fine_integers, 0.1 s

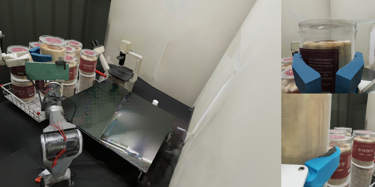R 304 93 363, 65 76 7, 76 -65 -3, 107. L 282 101 441, 80 -54 27, -55 -83 -2, 105. Camera -252 -529 800, 84 21 -51, 39 -87 29
30396,9269,36339,-16417,-7271,-17396,10697,28200,10099,44062,15834,-5037,21142,10483

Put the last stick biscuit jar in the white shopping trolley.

29924,13038,36258,-15428,-7836,-17337,8452,27238,13683,43079,15934,-4310,21865,8468
